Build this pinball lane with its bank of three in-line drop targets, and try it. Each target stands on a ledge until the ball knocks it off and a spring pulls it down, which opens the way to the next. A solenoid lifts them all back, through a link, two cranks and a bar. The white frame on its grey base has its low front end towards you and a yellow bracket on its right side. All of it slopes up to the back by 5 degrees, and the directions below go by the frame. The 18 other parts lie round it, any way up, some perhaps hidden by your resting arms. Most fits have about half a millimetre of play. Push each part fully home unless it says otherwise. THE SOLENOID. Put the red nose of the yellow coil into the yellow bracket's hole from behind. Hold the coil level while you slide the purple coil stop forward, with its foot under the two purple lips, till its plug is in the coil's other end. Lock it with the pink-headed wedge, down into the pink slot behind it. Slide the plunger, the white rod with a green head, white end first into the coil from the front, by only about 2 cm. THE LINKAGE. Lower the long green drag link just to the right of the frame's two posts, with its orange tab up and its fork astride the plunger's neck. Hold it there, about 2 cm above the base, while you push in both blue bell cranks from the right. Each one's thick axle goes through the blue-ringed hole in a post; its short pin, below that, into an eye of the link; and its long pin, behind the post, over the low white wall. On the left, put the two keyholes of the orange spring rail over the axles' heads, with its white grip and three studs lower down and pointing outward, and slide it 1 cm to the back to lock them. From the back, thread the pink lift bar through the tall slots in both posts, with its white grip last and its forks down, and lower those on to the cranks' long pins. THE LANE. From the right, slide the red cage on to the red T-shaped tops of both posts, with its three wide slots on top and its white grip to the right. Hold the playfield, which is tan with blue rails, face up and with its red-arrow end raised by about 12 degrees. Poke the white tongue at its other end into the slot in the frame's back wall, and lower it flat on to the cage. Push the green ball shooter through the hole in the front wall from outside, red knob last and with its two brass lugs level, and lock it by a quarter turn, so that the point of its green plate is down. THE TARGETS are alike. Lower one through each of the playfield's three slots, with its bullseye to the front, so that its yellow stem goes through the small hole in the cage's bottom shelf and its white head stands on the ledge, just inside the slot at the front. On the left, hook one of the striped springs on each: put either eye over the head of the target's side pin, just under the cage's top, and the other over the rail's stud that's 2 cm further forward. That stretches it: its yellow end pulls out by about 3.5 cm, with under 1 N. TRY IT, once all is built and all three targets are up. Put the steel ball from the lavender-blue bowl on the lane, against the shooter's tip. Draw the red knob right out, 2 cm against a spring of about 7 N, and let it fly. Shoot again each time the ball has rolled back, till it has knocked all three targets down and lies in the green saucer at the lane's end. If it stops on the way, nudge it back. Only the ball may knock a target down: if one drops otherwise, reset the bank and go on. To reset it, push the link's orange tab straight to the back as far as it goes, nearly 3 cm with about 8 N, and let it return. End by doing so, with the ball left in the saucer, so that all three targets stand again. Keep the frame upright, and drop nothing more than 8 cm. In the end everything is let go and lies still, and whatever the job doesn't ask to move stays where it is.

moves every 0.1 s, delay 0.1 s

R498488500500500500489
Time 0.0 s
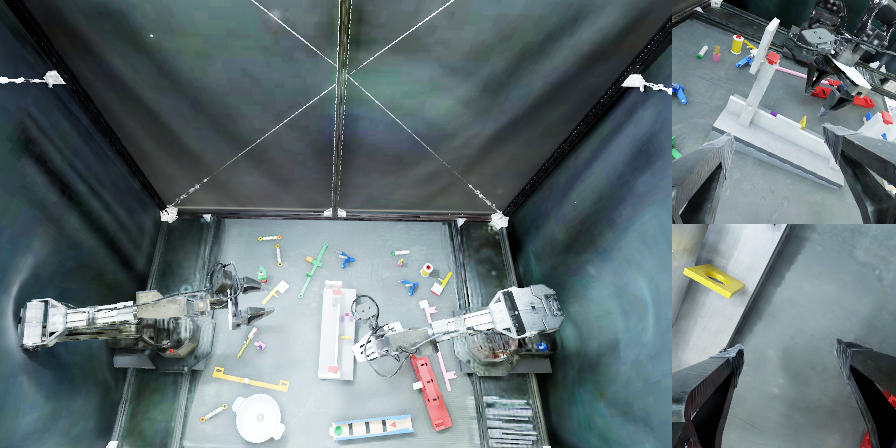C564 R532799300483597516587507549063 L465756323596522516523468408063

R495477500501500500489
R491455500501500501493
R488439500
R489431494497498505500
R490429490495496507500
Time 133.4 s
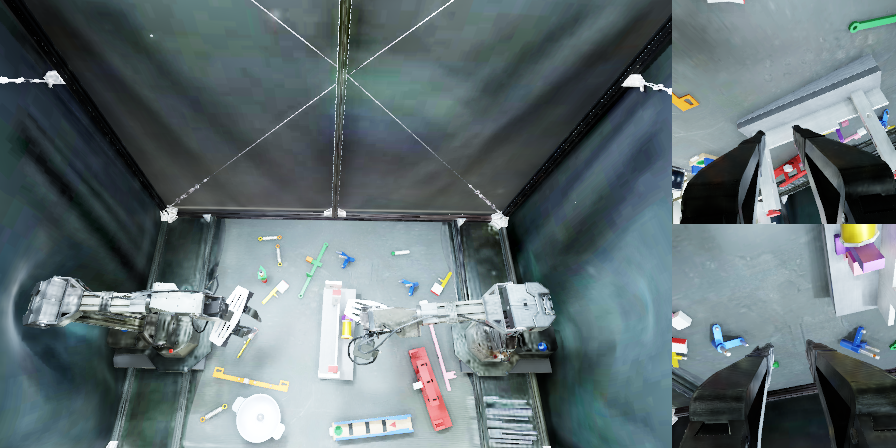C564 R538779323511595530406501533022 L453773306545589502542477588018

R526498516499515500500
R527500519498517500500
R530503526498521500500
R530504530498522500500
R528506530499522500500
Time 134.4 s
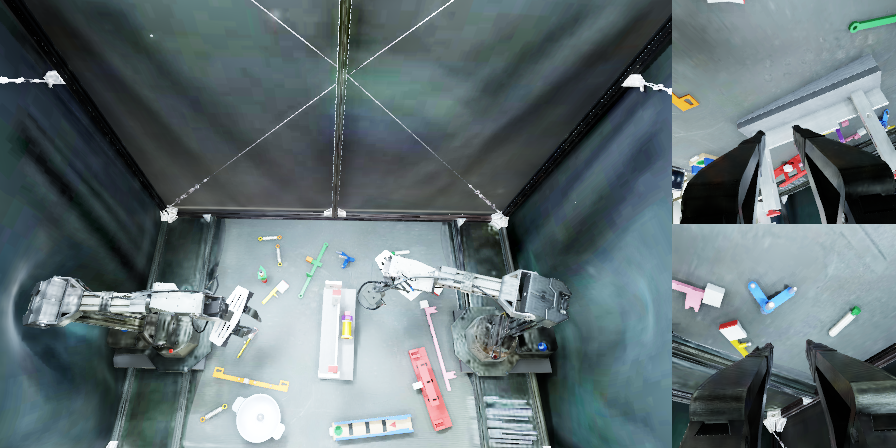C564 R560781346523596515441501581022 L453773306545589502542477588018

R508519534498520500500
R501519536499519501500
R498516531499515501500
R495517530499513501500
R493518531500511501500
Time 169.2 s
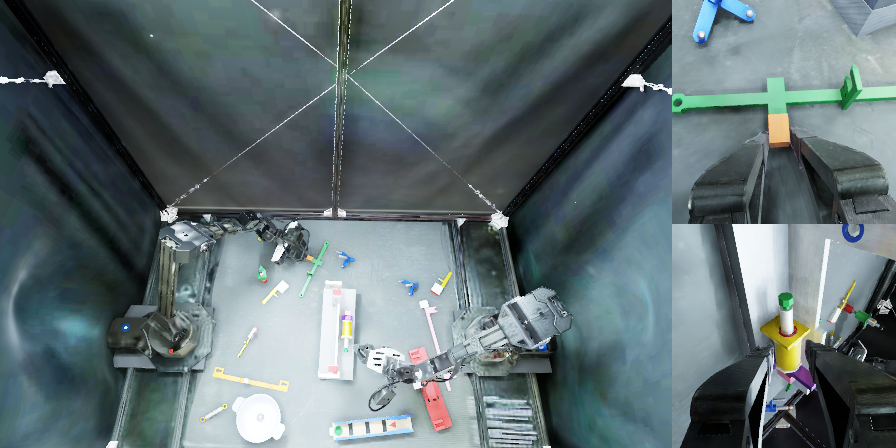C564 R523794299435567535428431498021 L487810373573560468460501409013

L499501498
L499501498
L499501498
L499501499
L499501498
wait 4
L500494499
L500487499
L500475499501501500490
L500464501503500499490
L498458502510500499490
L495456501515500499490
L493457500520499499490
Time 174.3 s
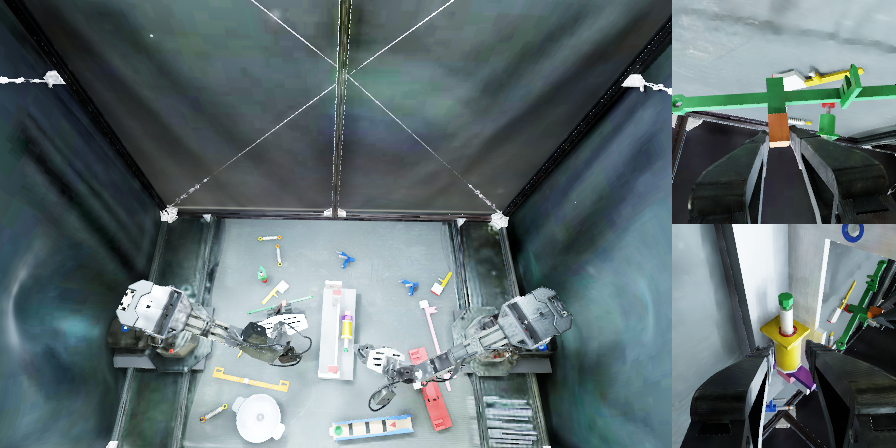C564 R523794299435567535428431498021 L471792328500572570403518481013

L504504493504500506490
L504503494504501504490
L505501496503500502490
L505501496503500502490
L505502496503500503490
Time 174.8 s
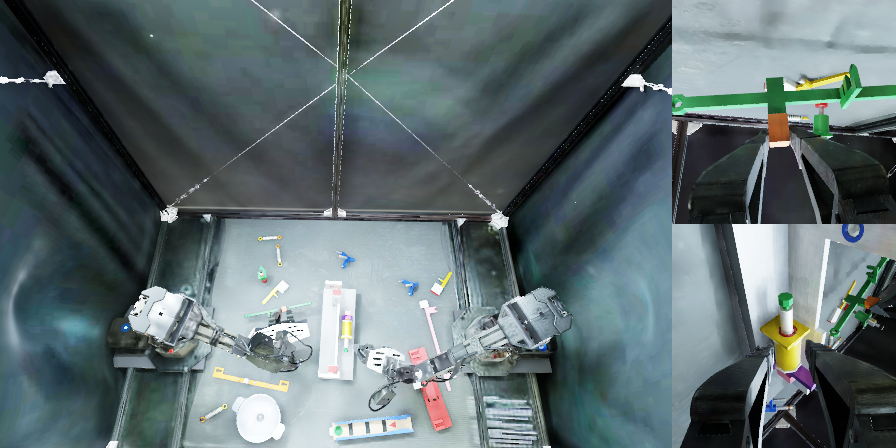C564 R523794299435567535428431498021 L471795324494568573402510483013

L504502495503501503490
L504500497503500502490
L505499499
L505498501
L505498501
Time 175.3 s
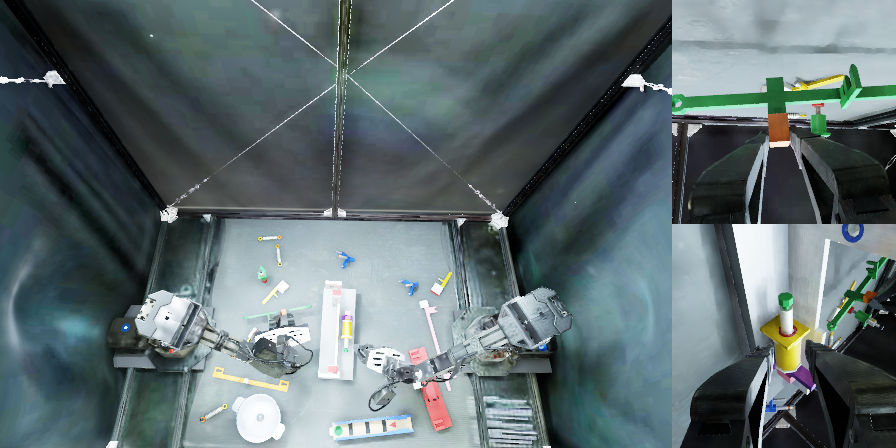C564 R523794299435567535428431498021 L471796323492566574402506484013

L505498501
L505498501
L505497501
L505498502
L504498502
L504498502
L504498502
L503498502
L503498502
L503498502
L503498502
L503498502
L503499501
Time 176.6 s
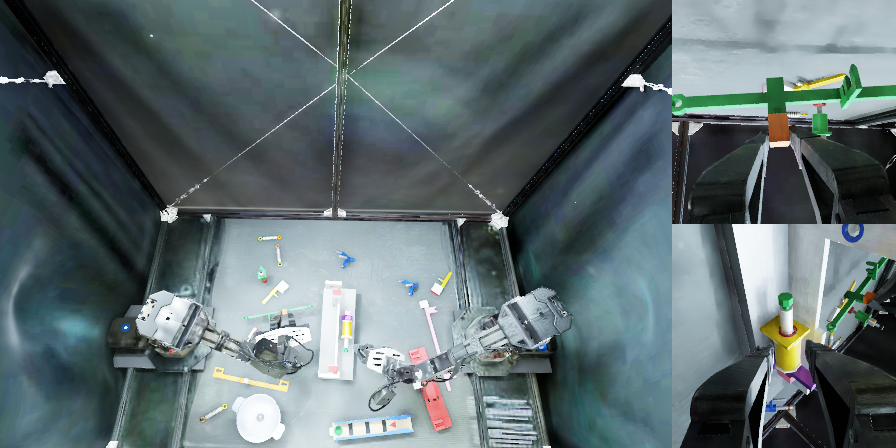C564 R523794299435567535428431498021 L471795323492566575402507484013

L502500501
hold
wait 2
L501504500
L500508500
L500507500
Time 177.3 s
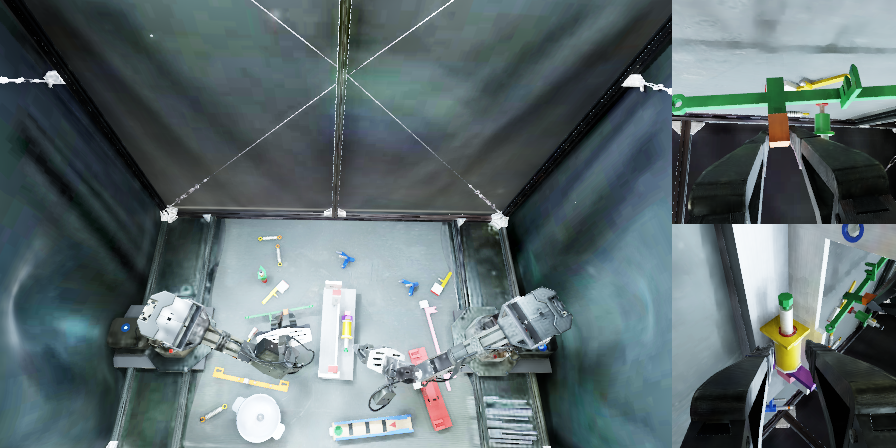C564 R523794299435567535428431498021 L472796323493566575402507484013

L499507500
L499508500
L499508500
L498509501
L498509501
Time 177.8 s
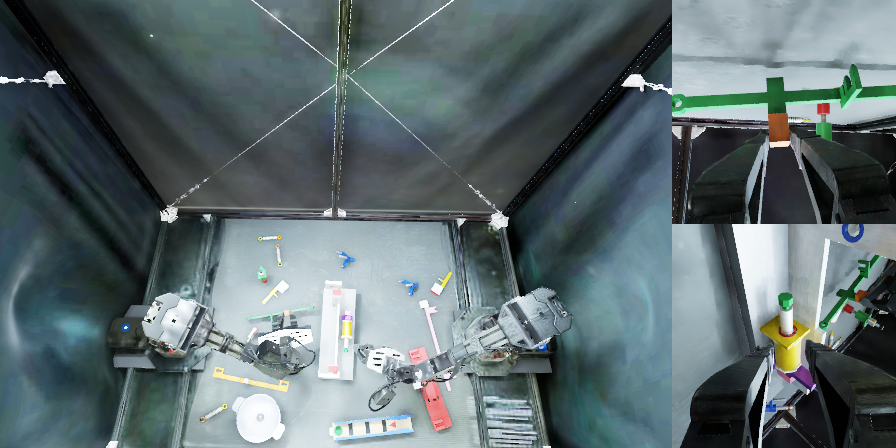C564 R523794299435567535428431498021 L473799323493566575402508484013

L498509501
L496507501
L496504501
L496502501
L496502501
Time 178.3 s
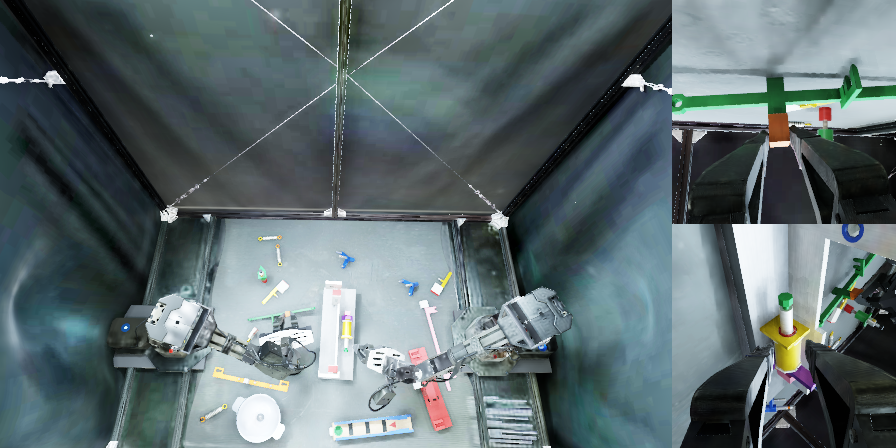C564 R523794299435567535428431498021 L473801322493566575402508484013

L496503501
L496503501
L496502501
L496502501
L496502501
L496502501
L496502501
L496502501
L497502500
L498501500
L498501500
L498501500
L498501500
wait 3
L499500500499500500520
L500499500499500500520
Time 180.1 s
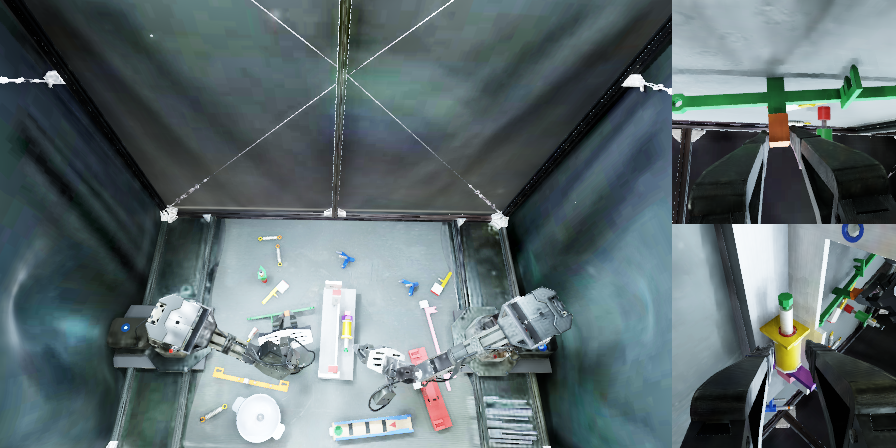C564 R523794299435567535428431498021 L472801323493565575402507484015

L501499500499500500516
L502498501
L503497501
L502497501
L502497501
L503497501
L503497501
L503496501
L503497501
L503497501
L503497501
L503497501
L503497501
L503497501
L502497501
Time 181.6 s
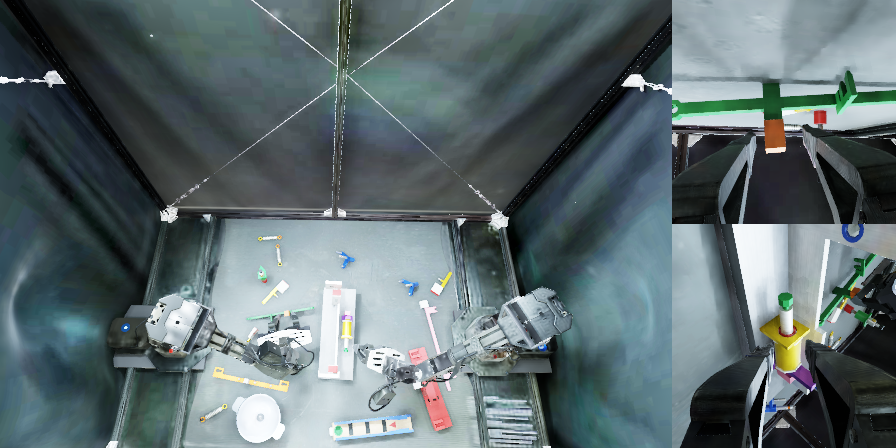C564 R523794299435567535428431498021 L472802322492566574402507484032

L503497501
L503498500
L502498501
L502498500
L502498500
L502498500
L502498500
L502498500
L502498500
L502498500
L501498500
L502497499497500499500
L501497498493500498500
L502496498487501497500
L501496498482501496500
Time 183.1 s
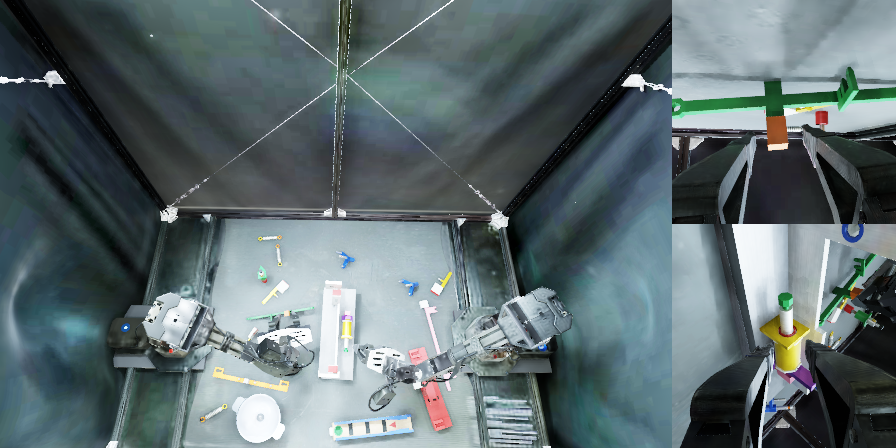C564 R523794299435567535428431498021 L472801322493570571401506484032

L499498499480501496500
L497499499479501496500
L497500499478501496500
L497500499478501496500
L497501499478501497500
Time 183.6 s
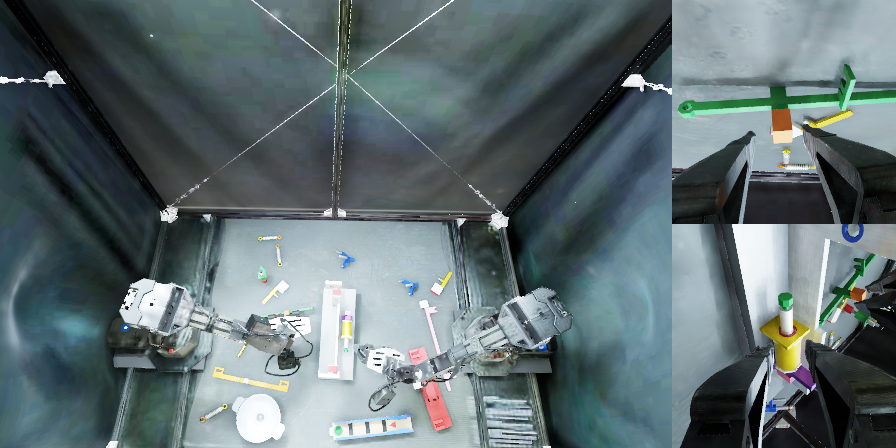C564 R523794299435567535428431498021 L473799322500590544401507486032

L498501499478501496500
L498502499478501496500
L498502498477500496500
L498502498477500496500
L498502498477500496500
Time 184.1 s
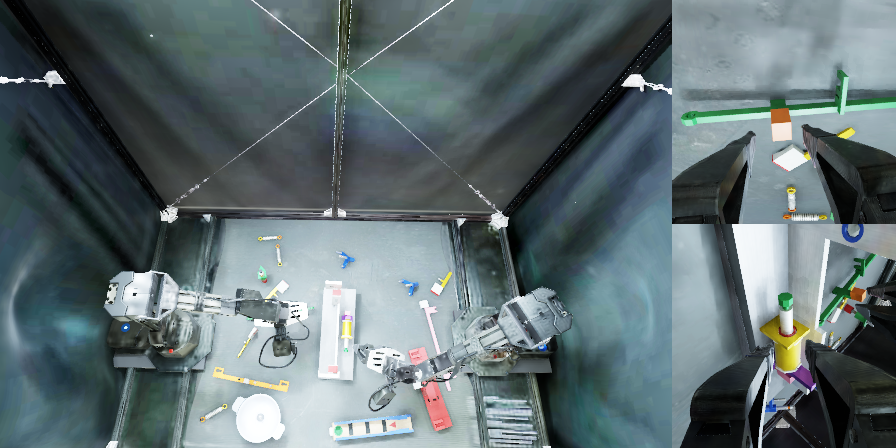C564 R523794299435567535428431498021 L473799323506599513401507487032

L499502497477500496500
L499502497477499497500
L499502496477499497500
L500502497477499497500
L502503497477500497500
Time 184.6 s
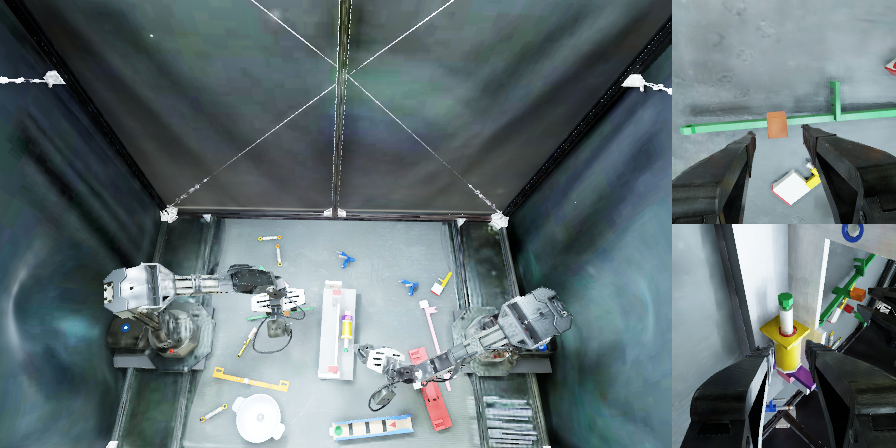C564 R523794299435567535428431498021 L472799323510598483401508488032

L503502498477500497500
L504501498476500497500
L504501498476500497500
L504502497476500497500
L504502497477500497500
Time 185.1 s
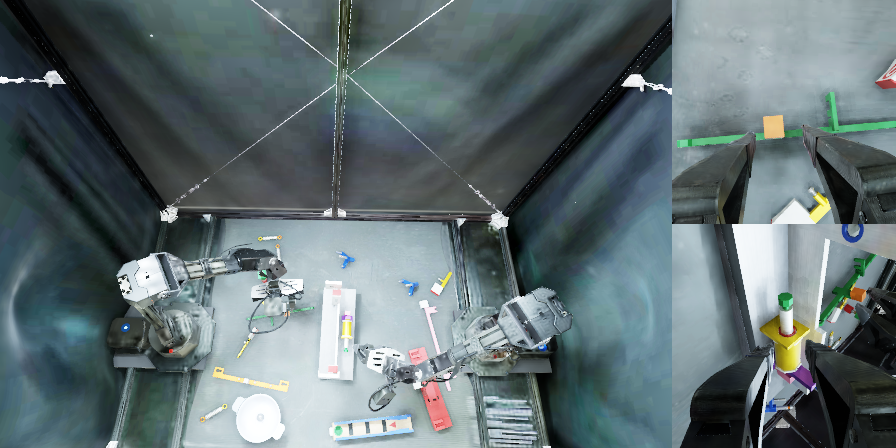C564 R523794299435567535428431498021 L471799323514585449401509488032

L504501497478500497500
L504501496478500497500
L504501496481500497500
L504502497483500498500
L504501497487500498500
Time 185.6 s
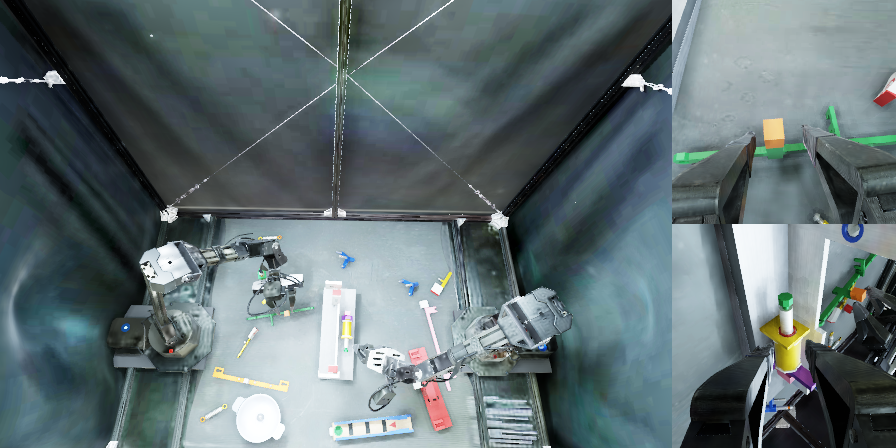C564 R523794299435567535428431498021 L471800322515568428401509487032

L504501497489499498500
L503500498493499499500
L503500498496499500500
L503500499
L503501498
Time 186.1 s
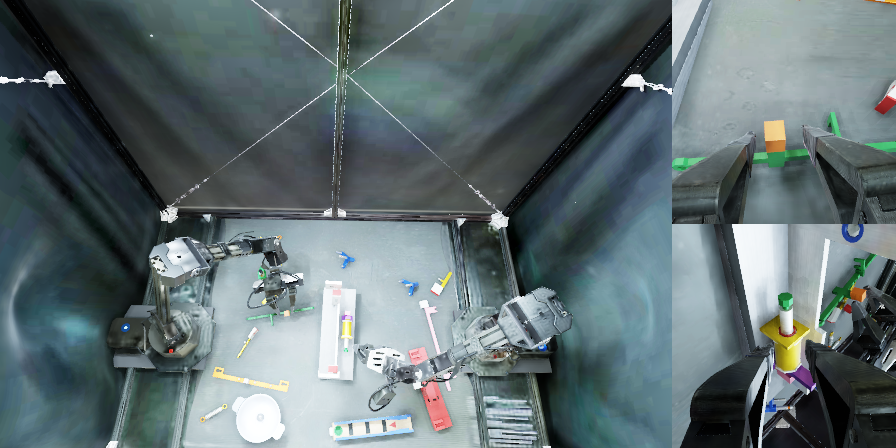C564 R523794299435567535428431498021 L472800322516561422401509487032

L503501498
L503500499
L503500499
L503500499
L503501498
L503501498
L502500498
L502500499
L502500499
L502500499
L502500498
L502500498
hold
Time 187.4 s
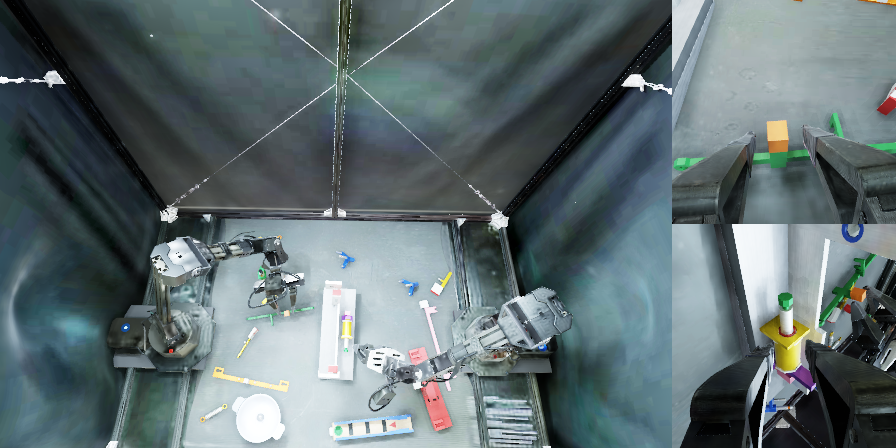C564 R523794299435567535428431498021 L472800322516560422401509486032

hold
hold
hold
hold
hold
L500500500500500499468
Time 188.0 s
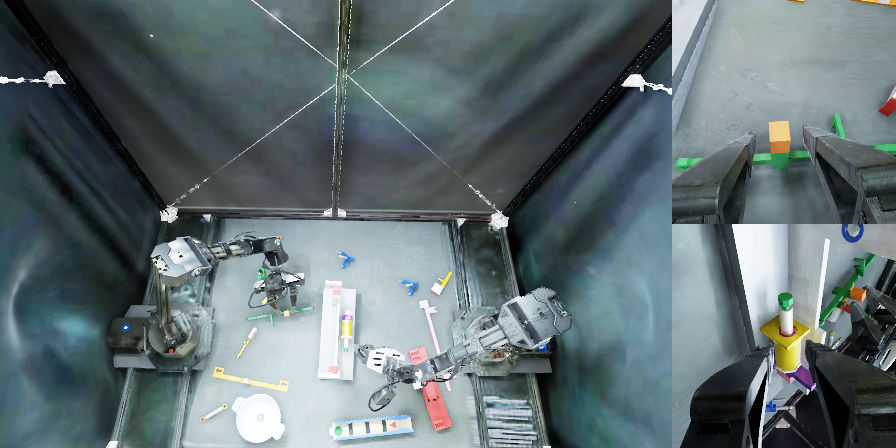C564 R523794299435567535428431498021 L472800322517559421401509486032

L500500500500500500468
L499500500500500500481
L499500500500500500488
L499500500500500500488
L499500500500500500488
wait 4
R506496510498502498517 L499494499
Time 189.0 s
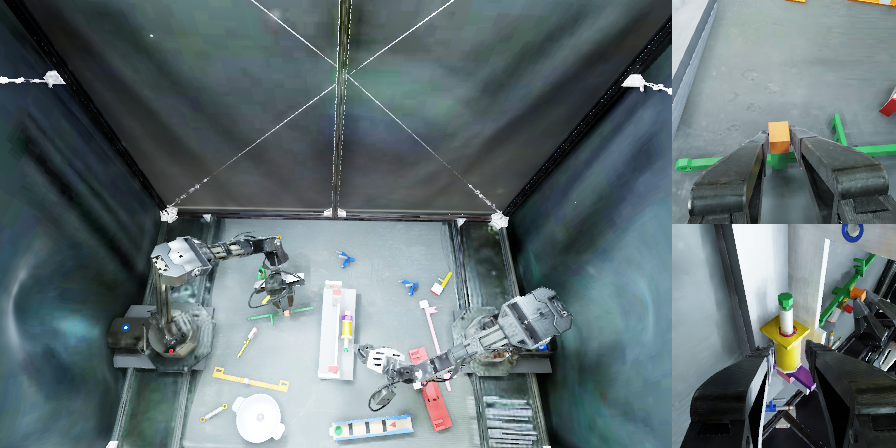C564 R523794299435567535428431498021 L473800322517559421401509485013

R513493520495505496517 L500487499
R520488530491508496510 L500479499502501500490
R524486535488510496500 L500472499503501500490
R521489528489509497500 L500475499504501500490
R515486527488508501500 L499485494508502502490
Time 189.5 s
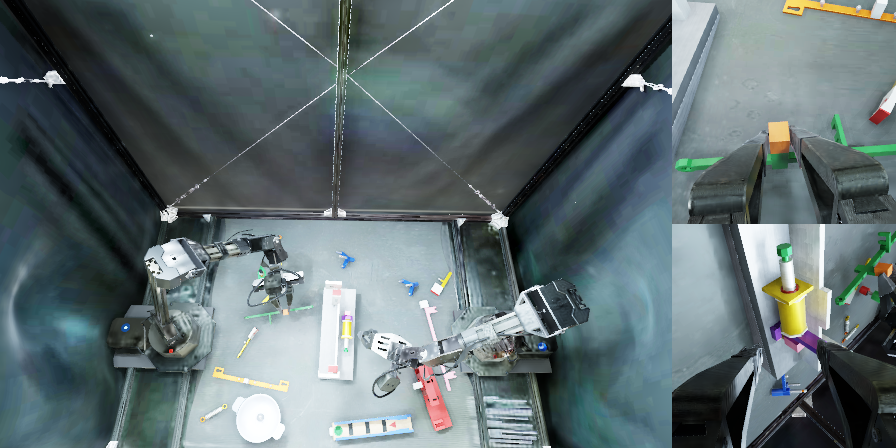C564 R529789307440573533425435509038 L472794321516560421401507485013

R509481528487507506500 L498494490514504505490
R505484525489506506500 L498498490513504504490
R498484526491506509500 L497501490513504503490
R492482526493506512500 L495502491515503503490
R491482526494505512500 L495503492514502503490
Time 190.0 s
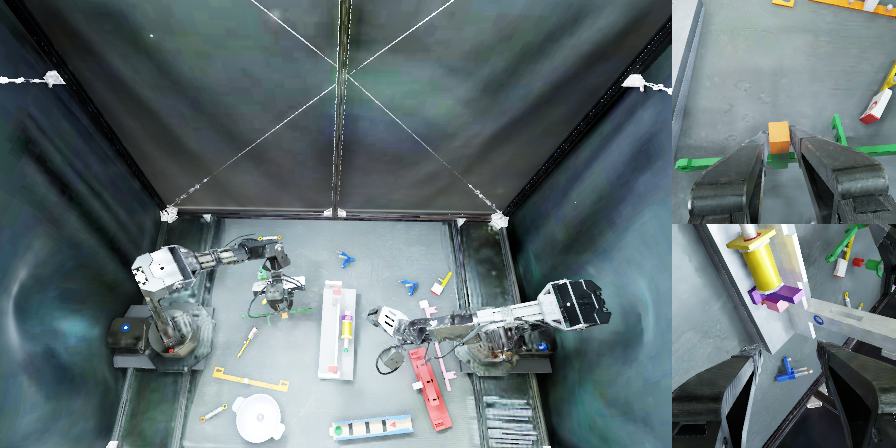C564 R529779319434570526435429526038 L471793318508574434400503491013

R491482529495505512500 L497502491514503502490
R489480530496504513500 L497502493515502501490
R488479530496504514500 L497501493515502501490
R489478531496504514500 L501499493515501499490
R489475533496503514500 L505497495515501497490
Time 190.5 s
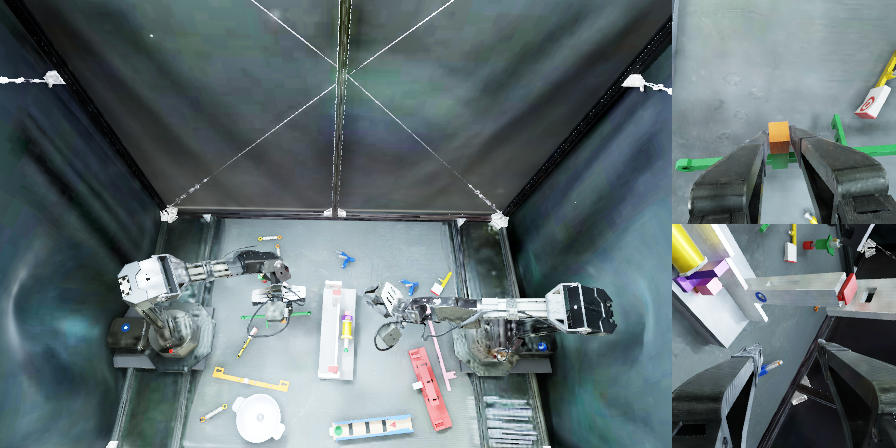C564 R525771330424559527450420534038 L471794315504586449400502494013

R488473534496502515500 L506496495515500495490
R491475536495501515500 L512493494514499492490
R495484526495500509500 L510494496510498493490
R498487528493498507500 L514492496509498491490
R498490523495497505500 L512493497508498493490
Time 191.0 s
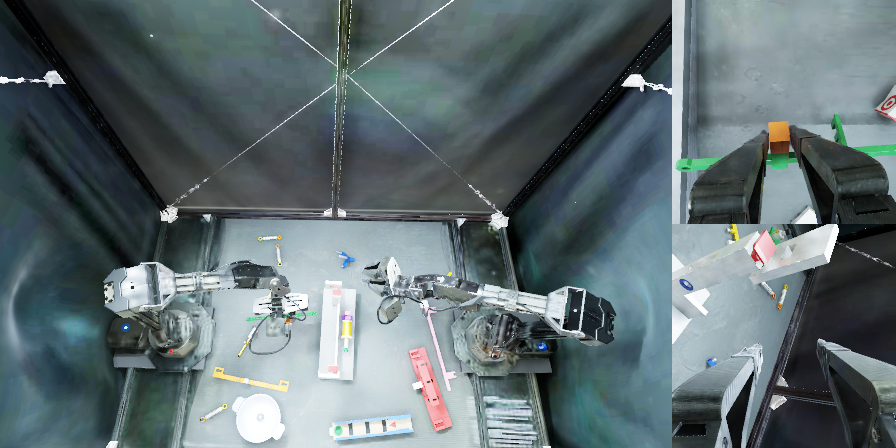C564 R522761343414545523467415542038 L476791313513593467401512494013

R507499529492496501500 L521487494508496488490
R513507529487496498500 L528482492508494484490
R512508523490497498500 L522485494506495487490
R517513520490498495500 L521483493504495488490
R522519516487498492500 L524481493502494486490
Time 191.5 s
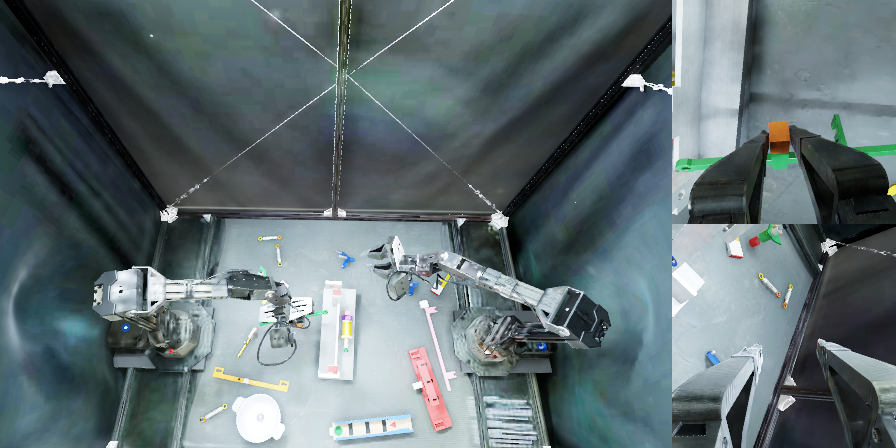C564 R526762352413548514464421550038 L484786310529593476404528489013

R522518517488500492500 L524480493502495486490
R526519517488501492500 L525477492501494485490
R528522514487501491500 L527474493499493484490
R526520512488502491500 L525474493499494485490
R528520512487503491500 L526472494498493485490
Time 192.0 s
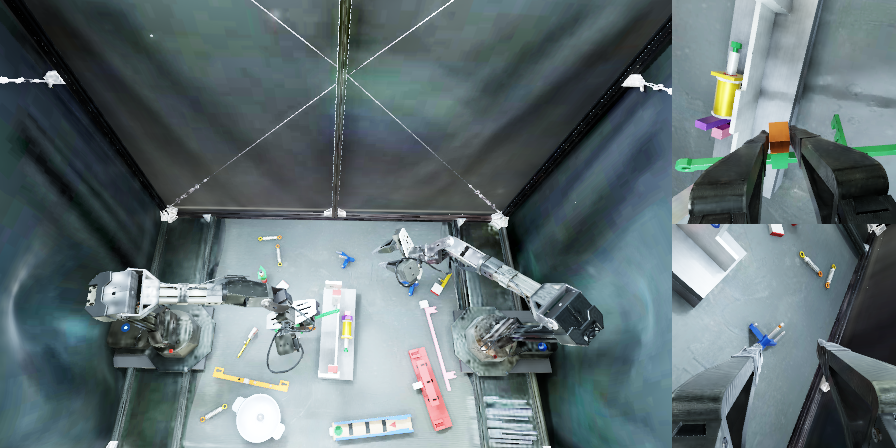C564 R537770357420561503454437562038 L494778307548586481413545482013

R531522510487503491500 L527468494497492484490
R530520510488504492500 L526468494497493484490
R531521509487505491500 L526466496497493484490
R533522506486505491500 L526464496496493484490
R532521505487505492500 L524464496496493484490
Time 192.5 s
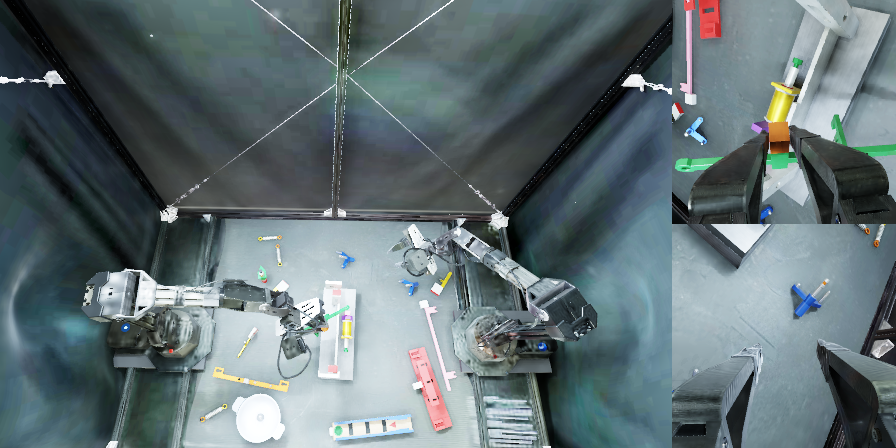C564 R551779359430571495449455574038 L503769305565574483424559472013

R533522503487505493500 L522463497495493484490
R534524501486505493500 L521462498495492484490
R535526498485505493500 L521462499495492484490
R534529493485506496500 L520460499495492484490
R533531490486506498500 L519459499494492484490
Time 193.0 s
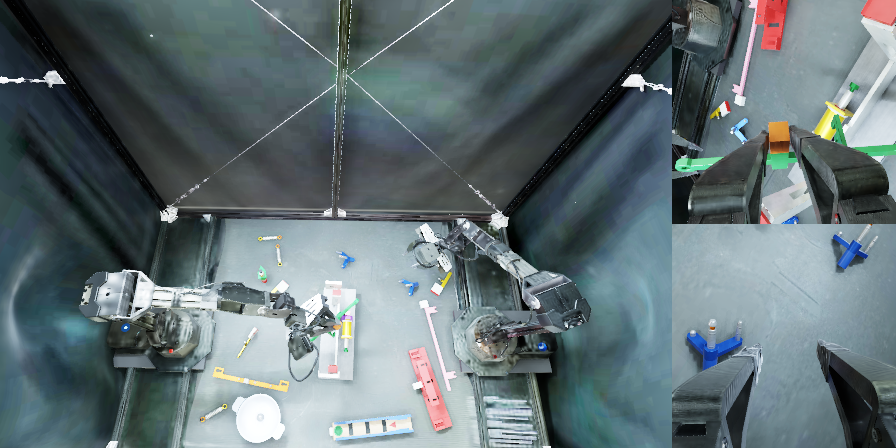C564 R565788361438577486450474583038 L511757305579560486440570461013

R531531489487506499500 L517459500494493484490
R529529486486506501500 L516455501493492483490
R528529483486506503500 L517449501492491481490
R519520486489505503500 L513458500494493485490
R514515487491505503500 L510457501493493485490
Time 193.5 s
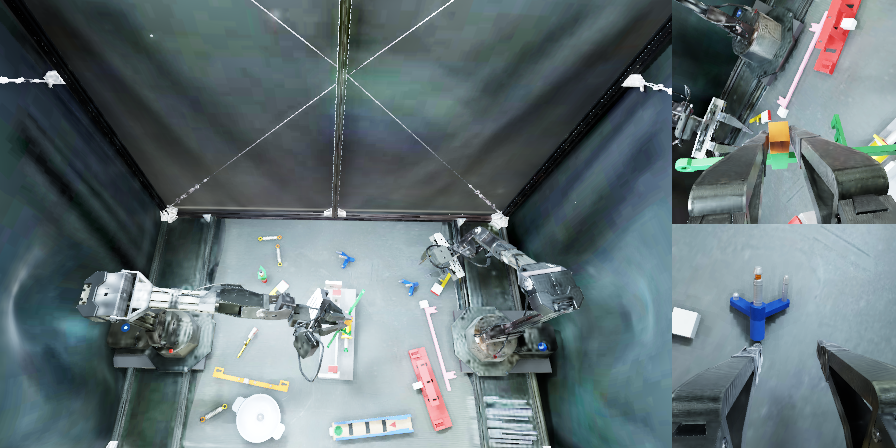C564 R578800357437575479457489589038 L517744305590542491460575448013

R511514485491505503500 L510453503492491483490
R509511488493504503500 L508460503494493485490
R505506492495503502500 L506459503494493485490
R501503494496501502500 L506456504491491484490
R500502494497501501500 L505452506488489482490
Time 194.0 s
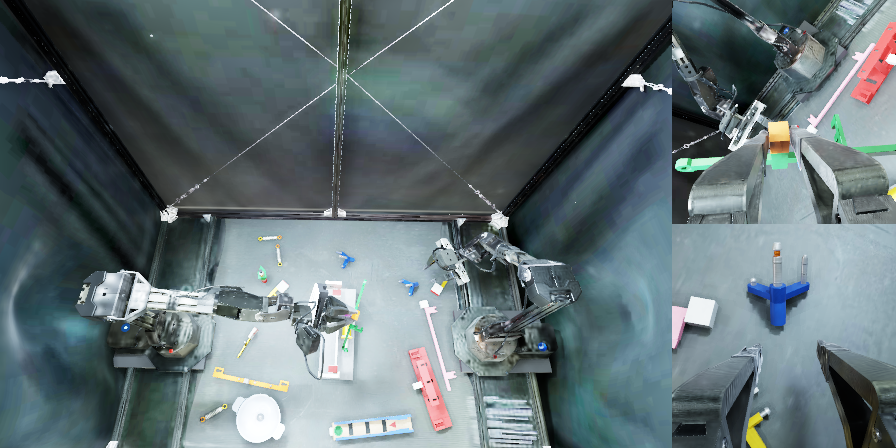C564 R582803354435572477460494592038 L520732306597525497479575437013

R500502495497501501500 L503453506485489482490
R500502495 L501459506483490483490
R500502495 L500465507483491484490
R500502495 L501480504482493487490
R500502495 L502493502481495490490
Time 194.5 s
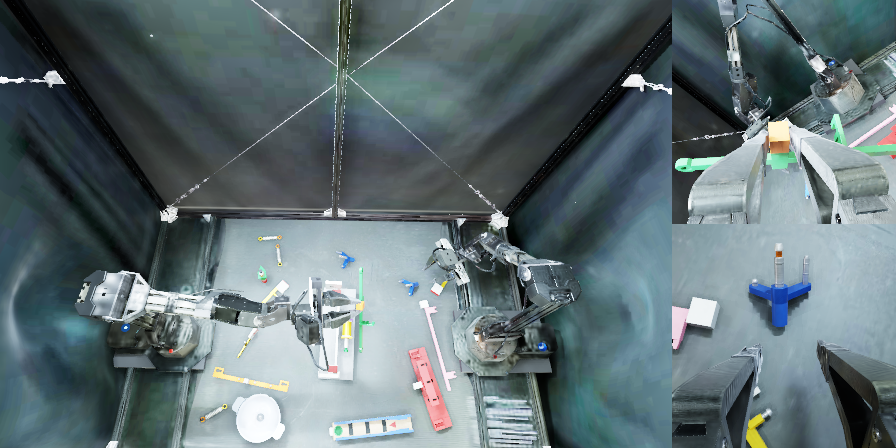C564 R582803354435572476460494592038 L521719309599504510506556417013

R500502495 L503514499484498497490
R500501497 L504533496487501504490
L504537495490502506490
L502540495492502507490
L500543496493502509490
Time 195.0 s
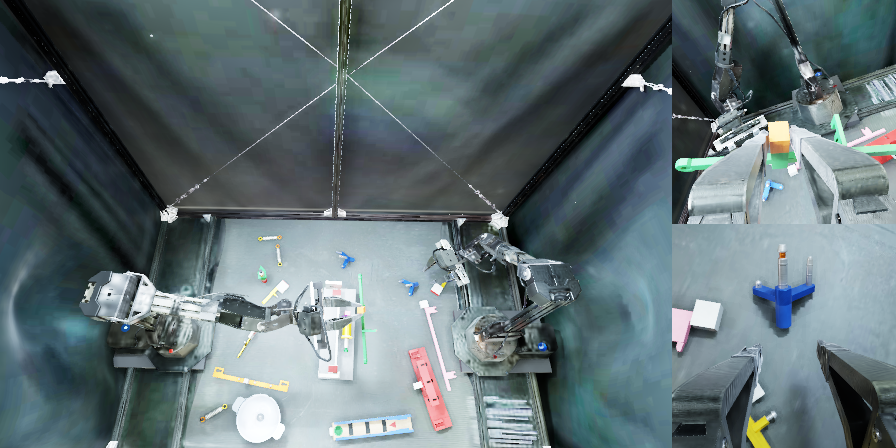C564 R582804353434571475461496592038 L522728308599507509506536407013

L500544496493502510490
L498544498493502510490
L496545500493501510490
L496540502495501509490
L495540503495500509490
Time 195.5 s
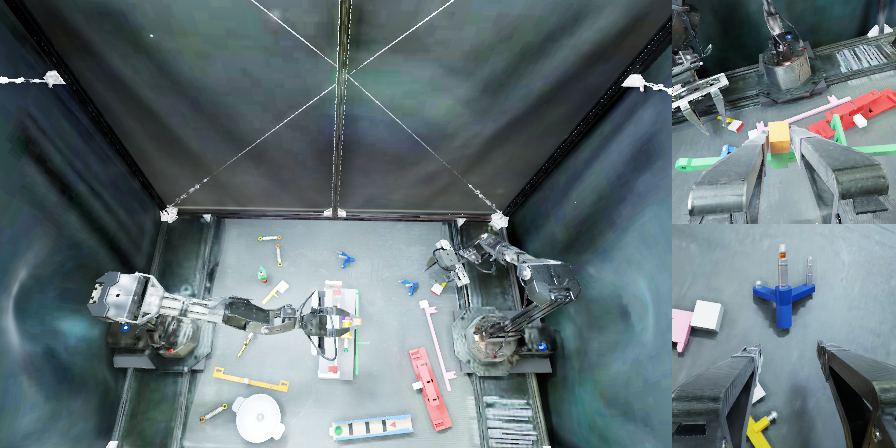C564 R582804353434571475461496592038 L521746306597523503498523403013

L493541504495500510490
L493535505496500508490
L493533506497499507490
L493531507498499506490
L493528506498500506490
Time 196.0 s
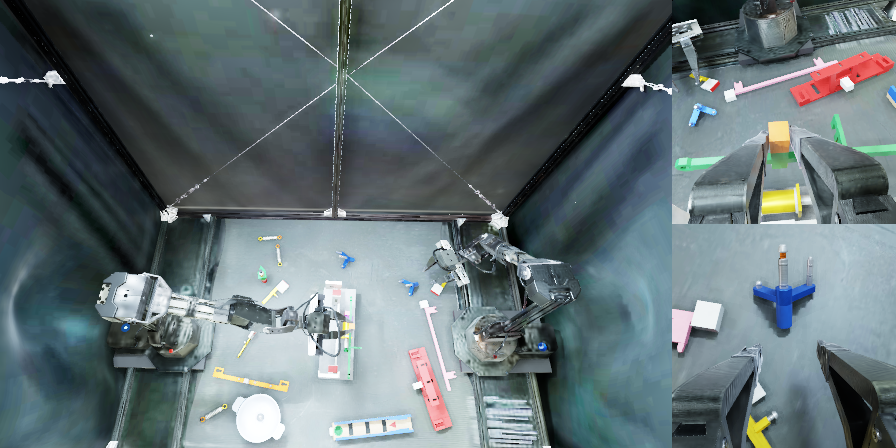C564 R582804353434571475461496592038 L519762306593536501495514401013

L494523507498500504490
L495519507
L496516506501500502490
L497513505
L498509504500501501490
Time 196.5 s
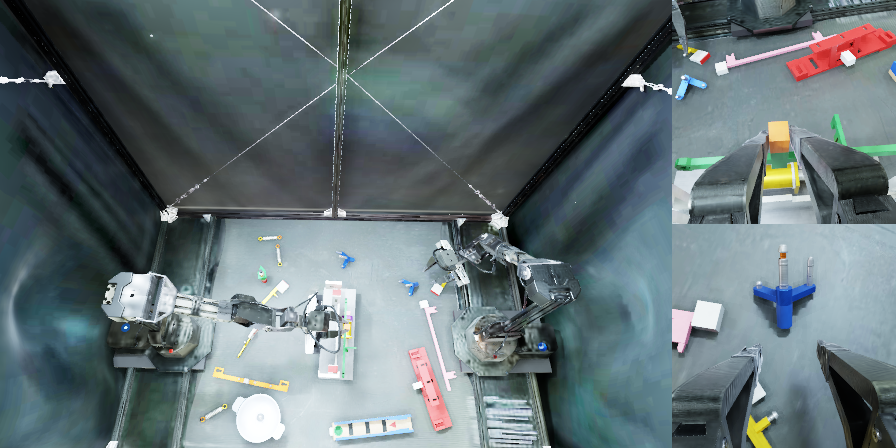C564 R582804352434571475461496592038 L516771308591542500495511401013

L498508505
L498507505
L498508504500500500490
L498507503
L498507503500500501490
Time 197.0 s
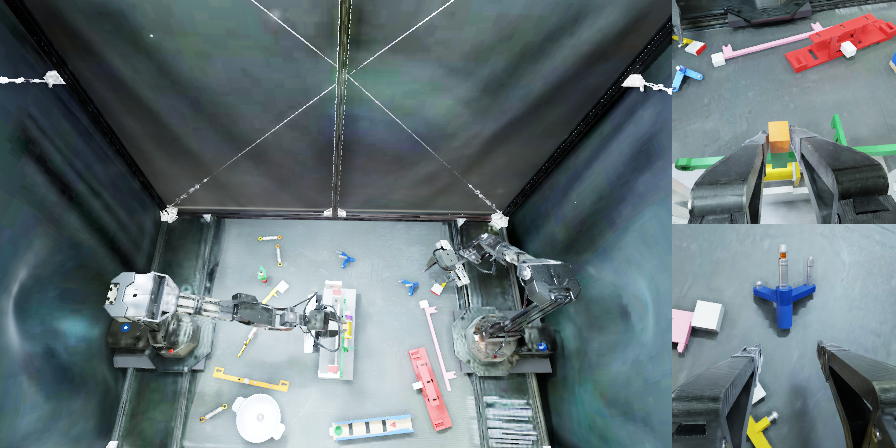C564 R582804352434571475461496592038 L516774309590543498494509401013

L499504503
L499503502
L500502502
L500501502
L500501502
L500501502
L500501502
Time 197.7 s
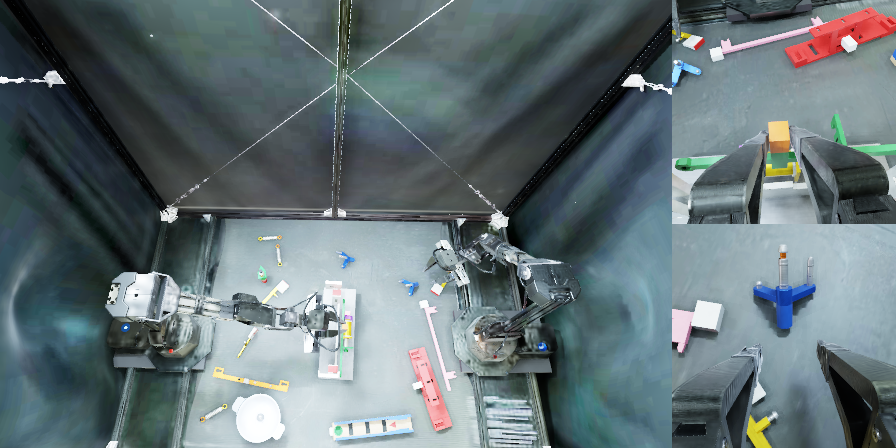C564 R582804352434571475461496592038 L515775309590544498494509401013

L500500502
hold
hold
hold
L499504500
L498508501500500499490
